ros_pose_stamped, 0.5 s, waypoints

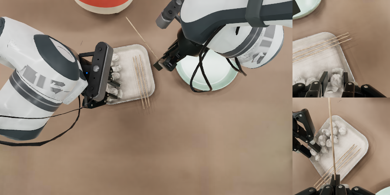R 230 -74 88, -20 50 -84, 76 -46 -45, 3. L 175 43 35, -11 -55 -83, -99 17 1, 30. Camera 1 -1 858, 19 -5 -98, 0 -100 5
right_pose: {position: {x: 0.2302, y: -0.0744, z: 0.0880}, orientation: {x: -0.854, y: -0.438, z: -0.028, w: 0.281}}
right_gripper: {position: 0.0025}
left_pose: {position: {x: 0.1751, y: 0.0434, z: 0.0350}, orientation: {x: 0.618, y: -0.729, z: 0.184, w: 0.229}}
left_gripper: {position: 0.0299}

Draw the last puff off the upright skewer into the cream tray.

right_pose: {position: {x: 0.1998, y: -0.0639, z: 0.0909}, orientation: {x: -0.931, y: -0.316, z: 0.064, w: 0.172}}
right_gripper: {position: 0.0001}
left_pose: {position: {x: 0.1816, y: 0.0537, z: 0.0760}, orientation: {x: 0.618, y: -0.726, z: 0.198, w: 0.228}}
left_gripper: {position: 0.0524}
